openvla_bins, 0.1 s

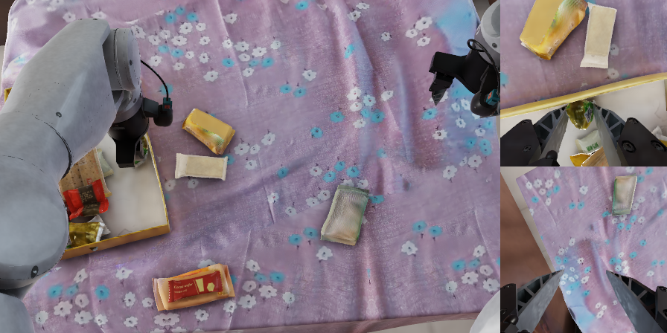R 315 -89 759, 0 38 92, -95 -30 13, 65. L -195 -29 870, 0 40 91, 6 91 -40, 33. Camera 825, 0 -38 -93

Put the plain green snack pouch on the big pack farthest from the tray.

128 128 128 128 128 128 202 128 128 128 128 128 128 86
